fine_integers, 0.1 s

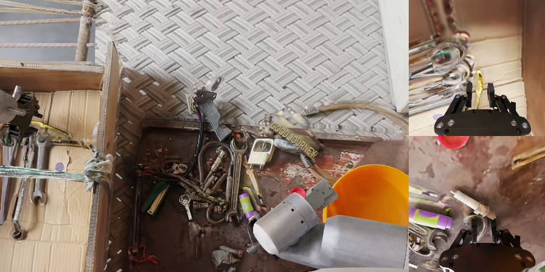R 225 -66 13, 0 0 -100, -80 -60 0, 19. L 459 411 62, 17 -5 -98, 95 -27 18, 23. Camera 131 53 988, 31 0 -95, 1 -100 0
22507,-6645,1279,-28090,14045,-31,1864,45928,41139,6168,23887,18046,1574,2299

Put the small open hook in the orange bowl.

22505,-6663,1268,-28095,14052,-30,1642,45918,41146,6159,23879,18043,1574,2356
